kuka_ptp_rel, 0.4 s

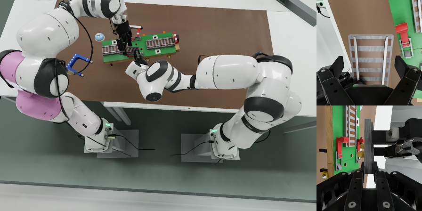R joints 61 2 6 -126 -101 136 36, 356 162 214, 86 36 -37, 35 13 93, 18. L joints -44 -10 19 -120 -11 94 -102, 378 207 200, -38 -13 -92, 92 -17 -36, 88. Camera -195 18 1042, 30 1 -95, 5 -100 1

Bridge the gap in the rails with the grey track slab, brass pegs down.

R: PTP_REL {A1 0.00, A2 -0.01, A3 0.00, A4 -0.05, A5 0.00, A6 0.00, A7 -0.03}
R: GRIP(0.0)
L: PTP_REL {A1 -0.02, A2 -0.07, A3 -0.02, A4 -0.12, A5 0.01, A6 0.09, A7 -0.02}
L: GRIP(47.4)
